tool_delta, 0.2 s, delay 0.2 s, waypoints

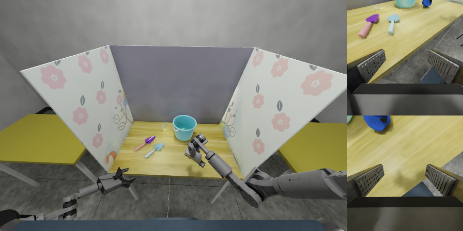R 165 789 433, 22 94 27, 78 0 -63, 81. L -284 806 346, 55 60 58, 73 -1 -69, 81. Base. Camera 877, 0 63 77, 100 -1 0

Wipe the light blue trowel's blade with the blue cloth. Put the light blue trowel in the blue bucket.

R500501500 L498500500500500500500 B519495500
